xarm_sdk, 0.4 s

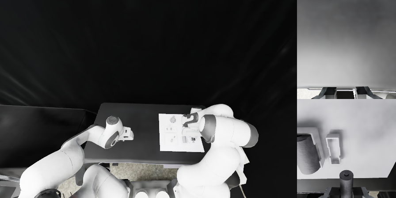R 339 -367 82, -57 1 -82, -4 -100 2, 13. L 290 230 201, 0 0 -100, 0 -100 0, 21. Camera -77 38 1089, 66 -2 -75, -2 -100 1
right.set_servo_cartesian([338.7, -367.2, 81.6, 178.6, 34.6, -3.0])
right.set_gripper_position(142)
left.set_servo_cartesian([290.0, 230.4, 201.2, -180.0, 0.3, 0.2])
left.set_gripper_position(225)

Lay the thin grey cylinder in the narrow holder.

right.set_servo_cartesian([346.5, -348.7, 54.4, 179.6, 38.1, -2.7])
right.set_gripper_position(0)
left.set_servo_cartesian([290.0, 230.3, 201.2, -180.0, 0.3, 0.2])
left.set_gripper_position(239)
